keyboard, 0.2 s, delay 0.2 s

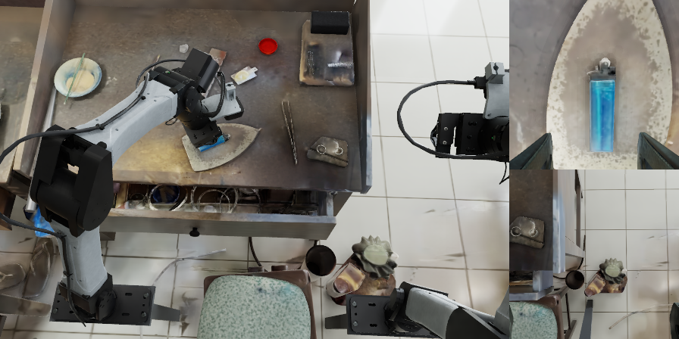R 345 593 296, 0 88 47, 100 1 -3, 98. L -112 838 434, 17 97 15, 43 6 -90, 53. Camera 911, 0 93 37, 100 0 0

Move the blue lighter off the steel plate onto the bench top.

L> f9 k1 j1 x1
